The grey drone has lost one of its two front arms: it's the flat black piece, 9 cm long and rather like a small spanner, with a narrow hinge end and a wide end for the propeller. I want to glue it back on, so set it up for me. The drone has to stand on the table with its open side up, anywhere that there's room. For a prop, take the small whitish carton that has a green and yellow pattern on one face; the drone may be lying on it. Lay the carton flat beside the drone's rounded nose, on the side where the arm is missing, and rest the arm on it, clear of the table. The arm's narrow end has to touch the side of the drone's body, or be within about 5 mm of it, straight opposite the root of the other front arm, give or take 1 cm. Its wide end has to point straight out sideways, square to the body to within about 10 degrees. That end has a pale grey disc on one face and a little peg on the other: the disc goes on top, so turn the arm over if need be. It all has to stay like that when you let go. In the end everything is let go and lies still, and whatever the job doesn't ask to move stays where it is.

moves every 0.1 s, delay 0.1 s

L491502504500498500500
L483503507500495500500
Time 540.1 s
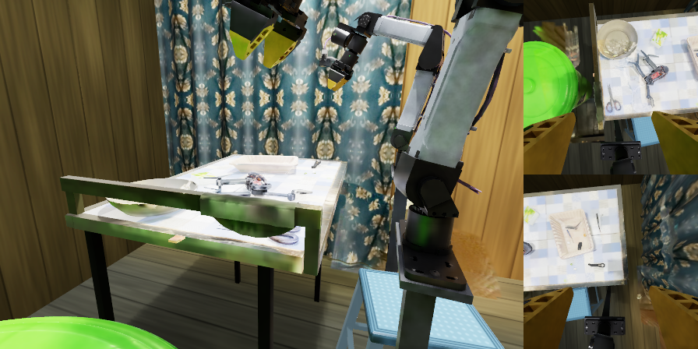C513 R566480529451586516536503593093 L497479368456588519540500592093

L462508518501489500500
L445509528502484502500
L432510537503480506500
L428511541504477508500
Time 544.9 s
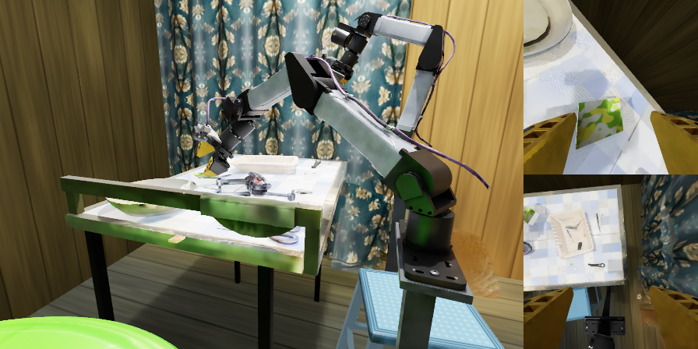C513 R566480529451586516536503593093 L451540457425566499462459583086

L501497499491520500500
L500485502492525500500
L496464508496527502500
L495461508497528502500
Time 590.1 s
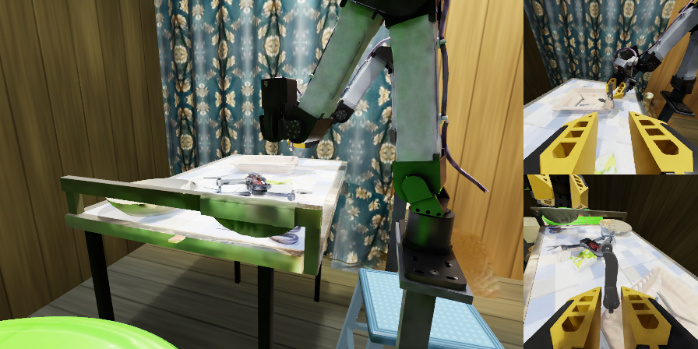C513 R522527470436523427423490564020 L517507440520501598598493480034

R508460446473470508490 L510509498499504498500
R509460460480475509490 L509510499499503497500
R511464471486480510490 L508511499499503497500
R510468484492487510490 L508511499499503497500
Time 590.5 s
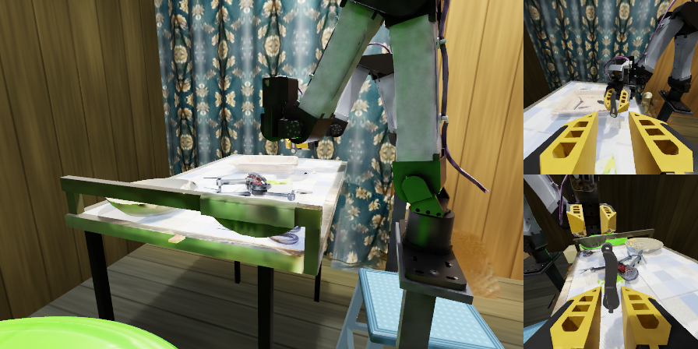C513 R523523455455505411411506545020 L518506440521501598598494479034

R508473492495491510490 L508512499498503497500
R506478496497494509490 L507513499498502496500
R504481497498496508490 L507513499498502496500
R503484498499497507490 L507513499498502496500
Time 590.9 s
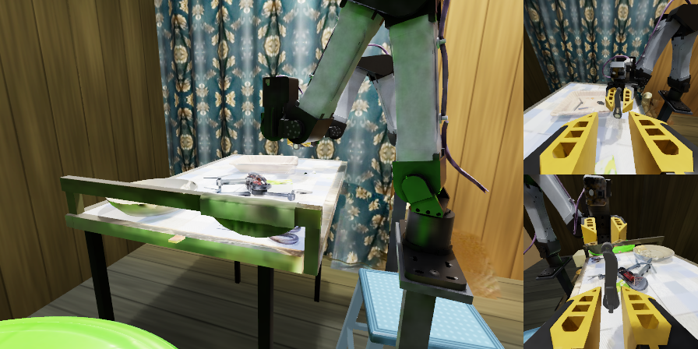C513 R524520453459500409409505541020 L518506440522500598598495478034

R503485498499497507490 L507513499498502496500
R503485498500497507490 L507513499497502496500
R503485498500497508490 L507514499497502496500
R503485498500497508490 L507514499497502496500
R503485499500497507490 L507514499497502496500
R503485499500497507490 L507514499497502496500
R502485498500497507490 L507514499497502496500
R502485499500498507490 L506513499498502496500
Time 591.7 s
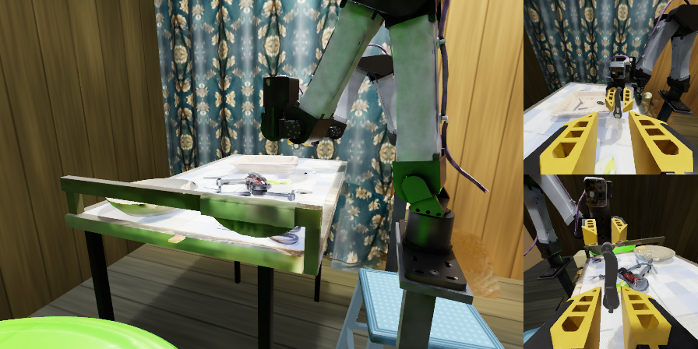C513 R524520453459500409409506540020 L519507440522501598597494478034

R502485499500498507490 L503509499498501497500
R503486499500498507490 L502503499
R503486499500498507490
R503486499500498507490
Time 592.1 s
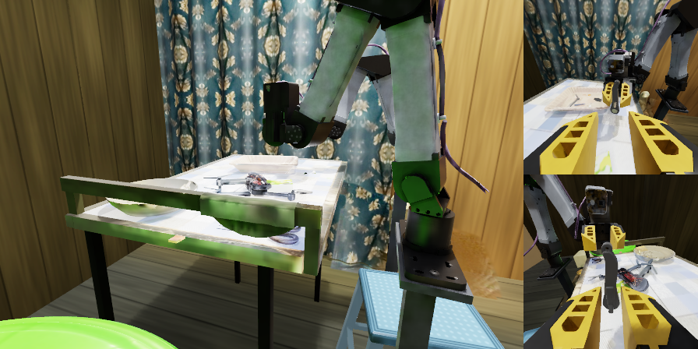C513 R524520453460500409409506540020 L519509440523502597597491477034

R503486499500498507490
R503486499500498507490
R502486499500498507490
R502487499500498506490
R501489499500499505490
R501490500500499504490
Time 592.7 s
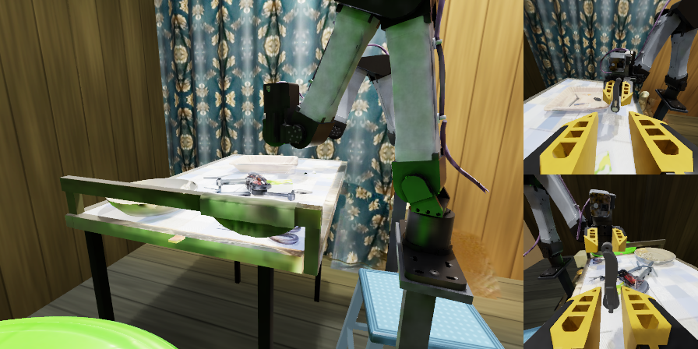C513 R525519453461499408408503539020 L520510440523502597597490477034

R500490500500499504490
R500491500500499504490
R500491500500500504490
R500491500500500503490
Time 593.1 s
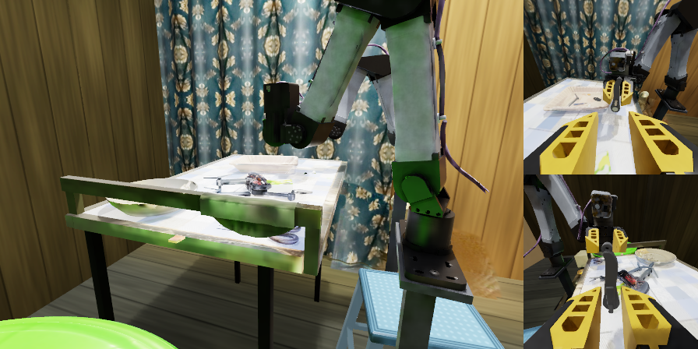C513 R525519453461499408408502539020 L520510440523502597597490477034

R500492500
R500492500
R500492500 L502497505501502501500
R500492500 L504495511502503501500
R500492500 L505494516502504502500
R500492500 L503492518503504502500
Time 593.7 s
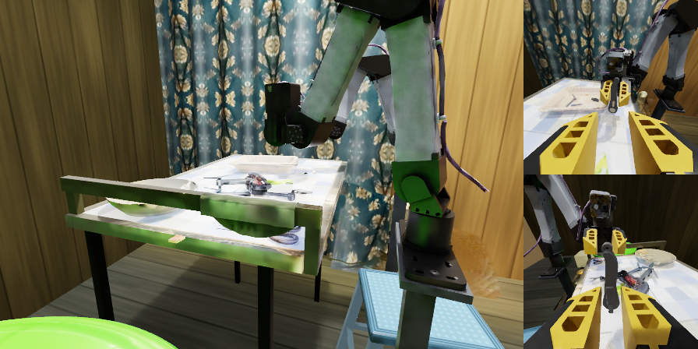C513 R525519453461499408408502539020 L522509441526502596596490474034

R500492500 L499494518502503502500
R500493500 L497498516
R499496500 L496501514500501500500
L495503513
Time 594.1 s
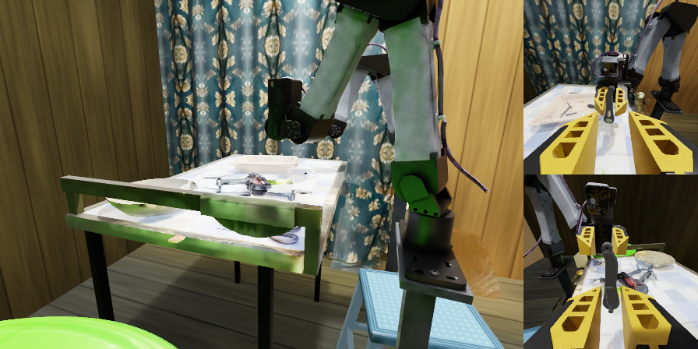C513 R525517453461498408408500539020 L525506445531500595595494469034

L494504513500500499500
L494504514500501499500
L494504514
L493502511
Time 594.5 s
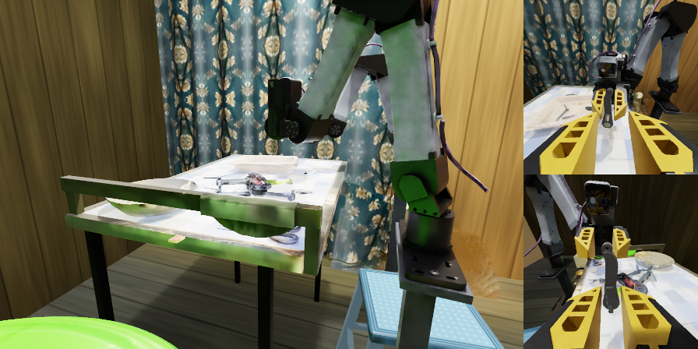C513 R525516453462498408408500539020 L525506448533499594594493467034

L493502508
L492503507
L492503507
L492503507
L492503506
L492503506
L492503506
L492503506
L492503506
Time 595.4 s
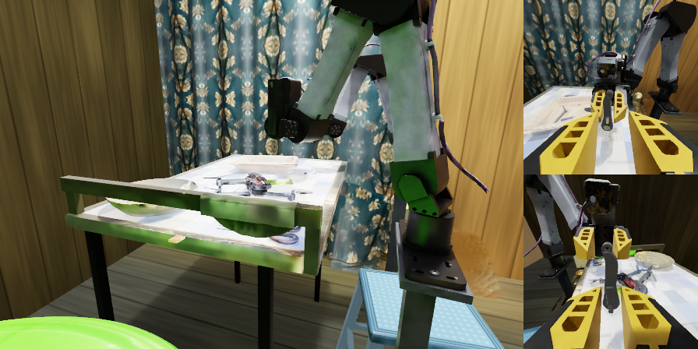C513 R525516453462498408408500539020 L525506449534499594594493467034

L493502505
L495501503
L497500502
L497500502
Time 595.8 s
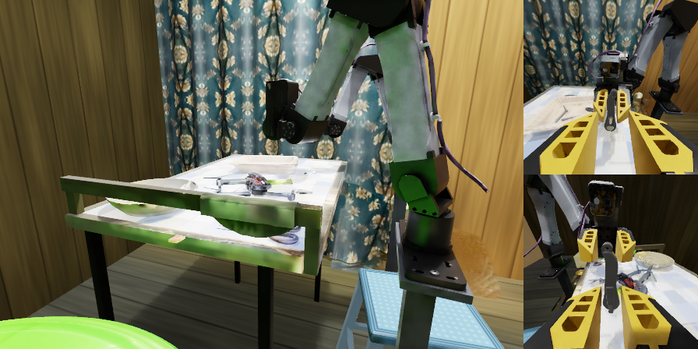C513 R525516453462498408408500539020 L524506450533499594594493467034

L497500501
L497500501
L498500501
L498500501
L498500501
L498500501
L498500501
L498500501
L498500501
L498501501
L498500501
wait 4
L501500504500501500500
L502500507
L504500510500503501500
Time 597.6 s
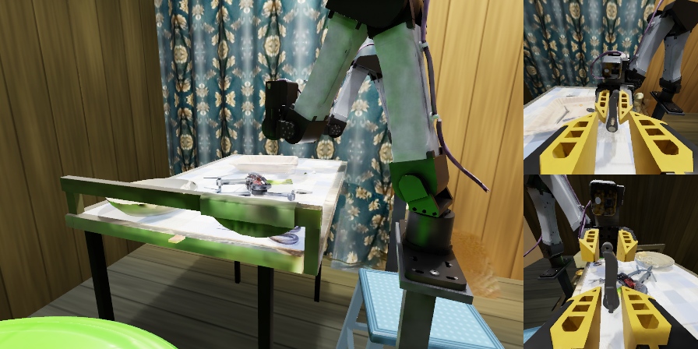C513 R525516453462498408408500539020 L524506450533499594594493467034

L505501510
L504501509500503500500
L504503508
L503504508499502500500
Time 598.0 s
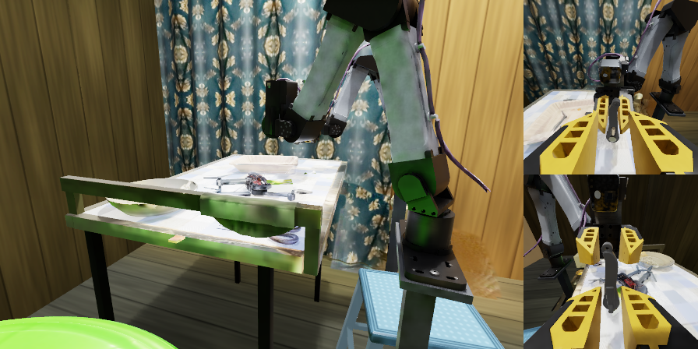C513 R525516453462498408408500539020 L525506454536498593593495464034

L504502508500502500500
L503501507
L502503504
L501502502
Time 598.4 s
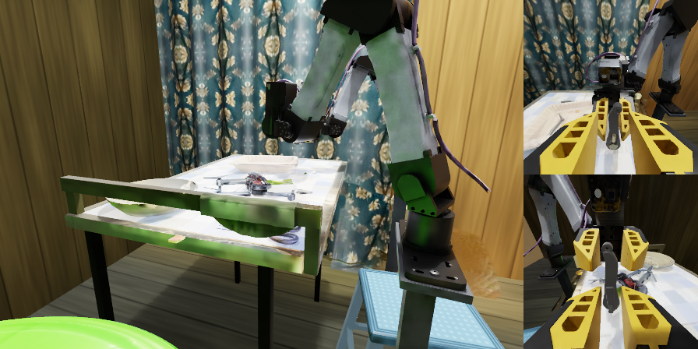C513 R525516453462498408408500539020 L526506456538498593592495462034

hold
hold
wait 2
L500501500499501500466
L500501500499501500466
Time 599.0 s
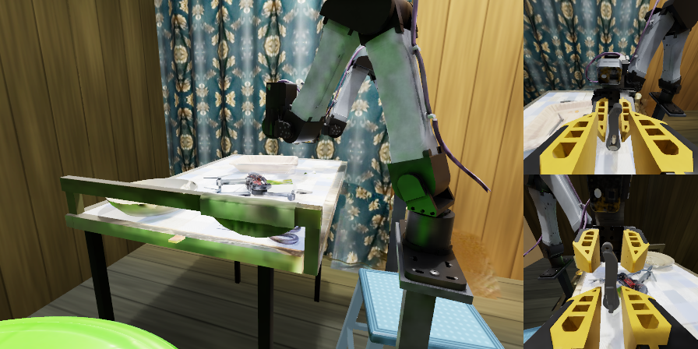C513 R525516453461498408408500539020 L526506456538498592592495462015

L500501500500500500486
L500501500499500500486
L500501500499501500486
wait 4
R501500500500500500520
R501500500500500500520
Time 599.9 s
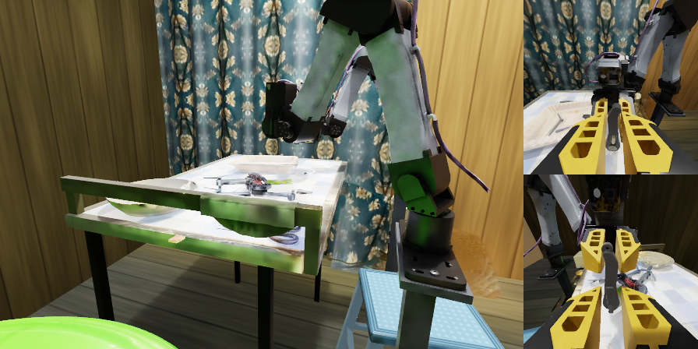C513 R525516453461498408408500539022 L526506457538498592592495462015

R501500500500500501516
L501503498
L501503498
L501503498
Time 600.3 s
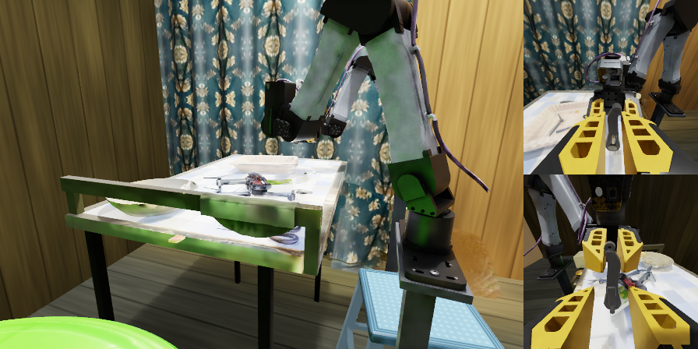C513 R525516453461497408408500539038 L526506457538498592592495462015

R503501505 L501502498
R505501510 L501502498
R509501522500500499500 L501502498
R512501533500502498500 L501502498
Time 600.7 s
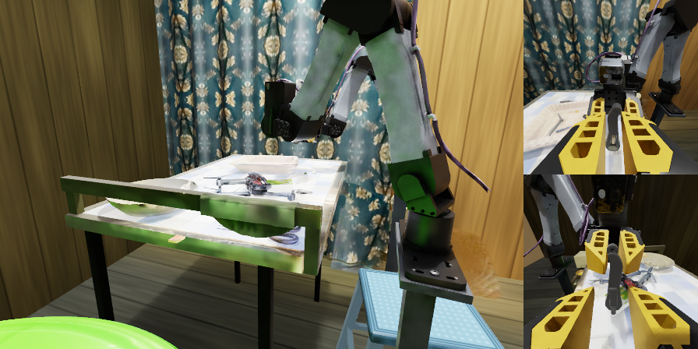C513 R525516454463497407407499537038 L526506457538499592592494462015

R502498539499508493500 L501502498
R492492536499513489500 L501502498
R479485530499520483500 L498503501498498497490
R467482530500526477500 L495504504496497494490
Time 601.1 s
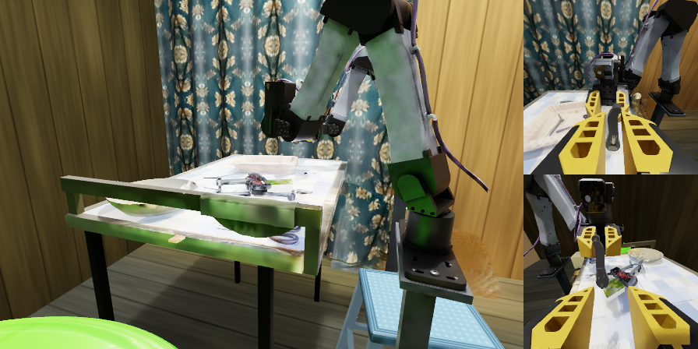C513 R524516464455499411411506545038 L526506457538499592592495462015

R463484535502532474500 L487508511490493487490
R465491540504535470500 L480511518484489480490
R479500543506537467500 L472514525478484473490
R489504545508537466500 L469519527474481469490
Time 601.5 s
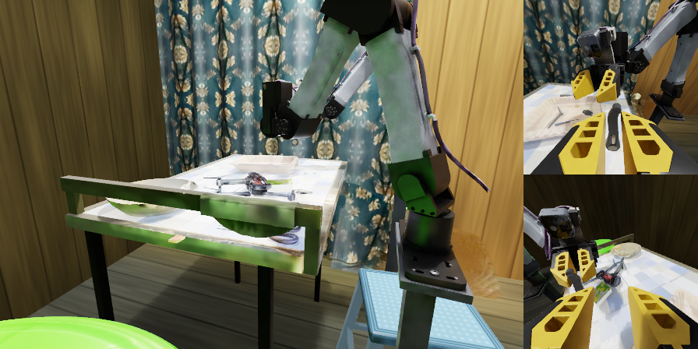C513 R513509472433513427430522568038 L522507460532504595593480469015

R504506547511536466500 L469526524471479466490
R515505548513534466500 L470531520468477465490
R531504548515533466500 L473535514467476465490
R544502548517531466500 L476536510467475466490
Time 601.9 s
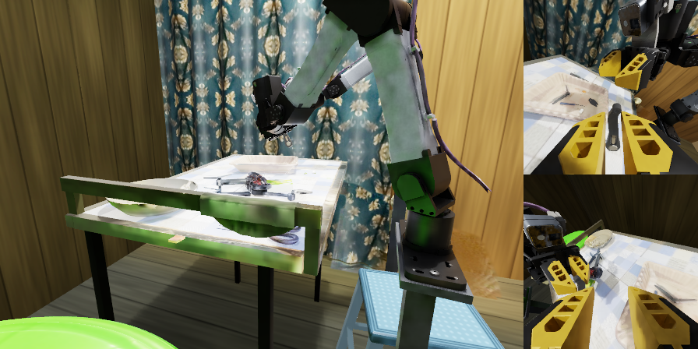C513 R512508481423537449458530585038 L514511467519520596587452492015

R560500548519530465500 L481537503466474467490
R572498547521528465500 L484537497465473469490
R582496545522525466500 L487535489465472471490
R589495543522523466500 L490533483464472473490
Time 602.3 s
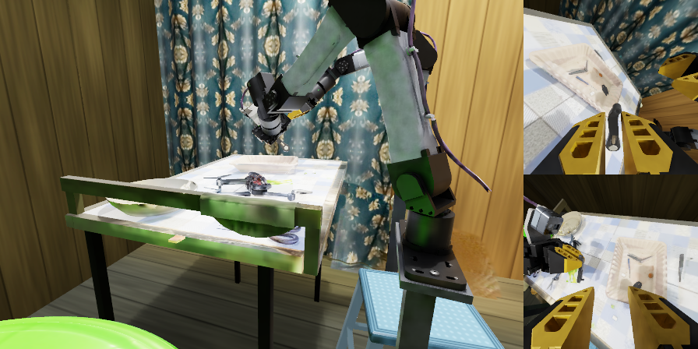C513 R525505493427565477489523597038 L508519468507545589568432529015

R579496535519518472500 L494532475463471476490
R567498529516514477500 L497530469462471477490
R548501520511509484500 L501526459461470480490
R533500514508506489500 L504522453460470482490
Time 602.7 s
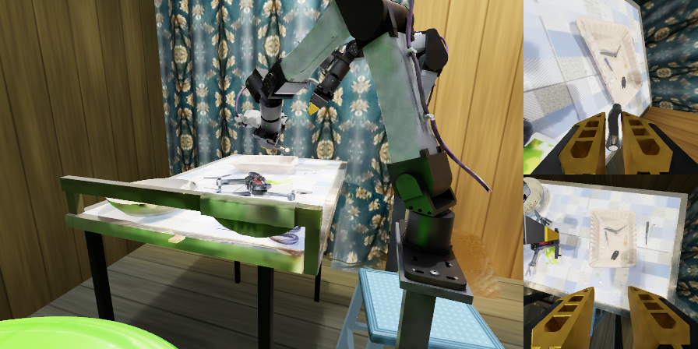C513 R544503501444583499508507599038 L506526462499574567538438569015

R522496511506504494500 L507516444459469485490
R517493509505503497500 L510511438458470488490
R514492509504503499500 L512510435459472491490
R513492508504503499500 L512511434460474493490
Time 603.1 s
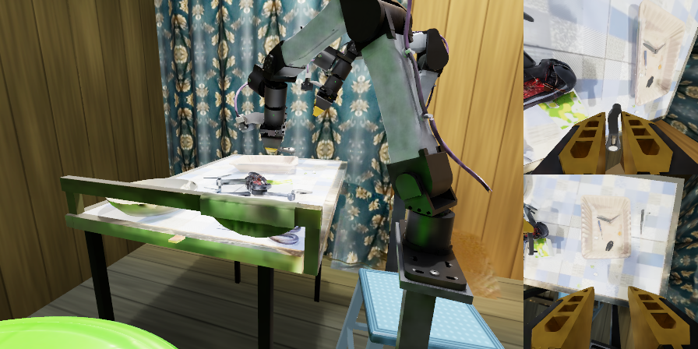C513 R546505502448585501510505599038 L508526449496593537511464593015

R513492507504502499500 L511520444467479495490
R512492507504502499500 L509527454474484497490
R512492507503502499500 L506527469482489499490
R512491507504502499500 L504526479488493500490
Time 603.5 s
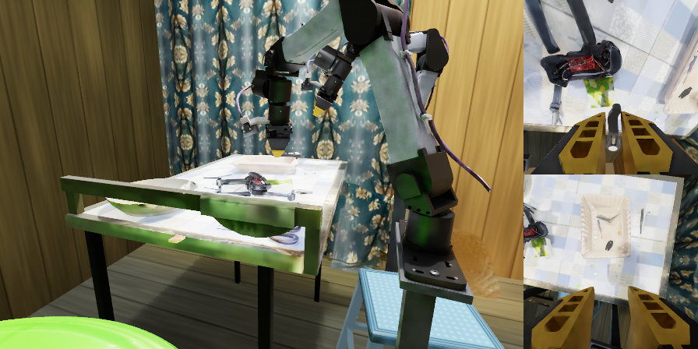C513 R546505502448586501510505599038 L510531437495599513495486599015

R512492507504502499500 L503519486491495500490
R512492507504502500500 L502513491494496500490
R512492508503503499500 L501508494496496501490
R512493507503502499500 L501507494496497501490
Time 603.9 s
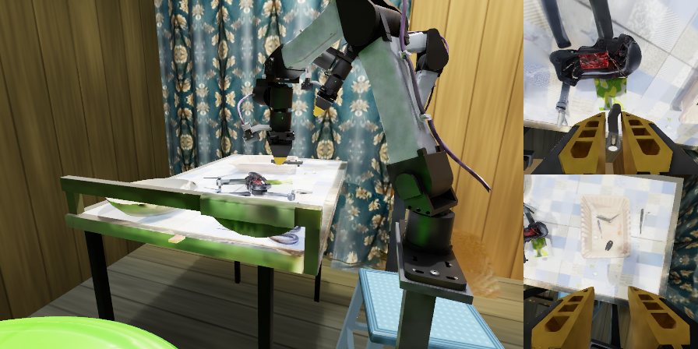C513 R546504502448586501510505599038 L511534435496600509493491599015

R512492507503502499500 L501507494496497501490
R512493507503502499500 L501506494496497501490
R512493507503502500500 L501507494496497501490
R511492507503502500500 L501506495496497501490
R511493507503502500500 L500506495496497501490
R511493507503502500500 L500506495496498501490
R511492507503502500500 L500506495496498501490
R512493507503502500500 L500506495496498501490
R511493507503502500500 L500506495496498501490
R511493507503502500500 L500506495496498501490
R511493507503502500500 L501506495497498501490
